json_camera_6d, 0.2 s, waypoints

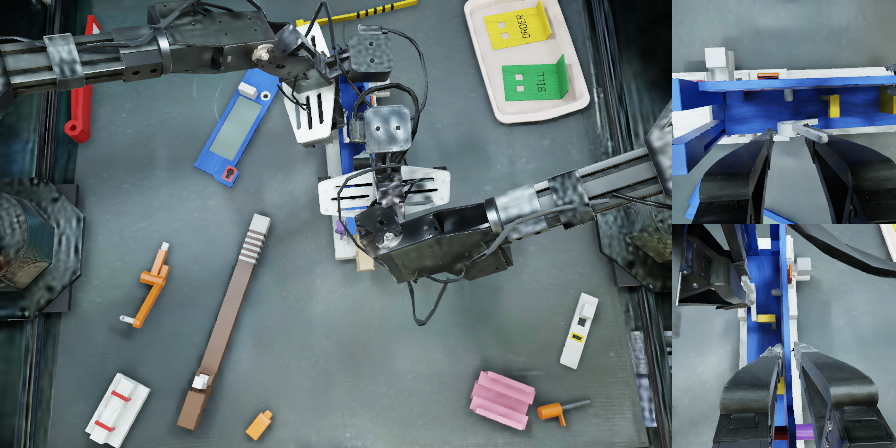R 49 -87 792, -7 -56 82, 100 -8 3, 5. L 1 -148 832, 42 19 89, 10 96 -26, 19. Camera 874, -1 -24 -97
{"right": {"position": [0.049, -0.087, 0.792], "rotation": [-0.054, -0.822, -0.568, 0.996, -0.083, 0.026], "gripper": 0.005}, "left": {"position": [0.001, -0.148, 0.832], "rotation": [0.904, -0.197, -0.380, 0.102, 0.961, -0.256], "gripper": 0.019}}

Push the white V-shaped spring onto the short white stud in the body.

{"right": {"position": [0.049, -0.087, 0.792], "rotation": [-0.054, -0.822, -0.568, 0.996, -0.083, 0.026], "gripper": 0.000}, "left": {"position": [0.012, -0.149, 0.830], "rotation": [0.902, -0.189, -0.388, 0.095, 0.964, -0.250], "gripper": 0.000}}
